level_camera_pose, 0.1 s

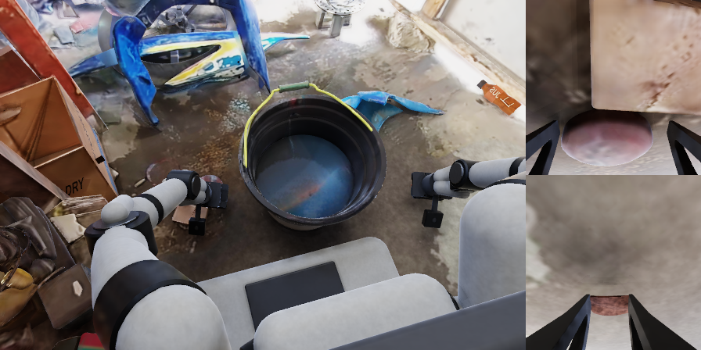R 445 932 401, 2 96 26, -99 0 10, 30. L -166 951 389, -3 96 29, -100 -6 7, 89. Camera 971, 0 90 43, 100 0 0
R611733350502596526401500510030 L459738347497596529400494507089

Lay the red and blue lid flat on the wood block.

R611733350502596526401500510021 L460738352497596528400495508090
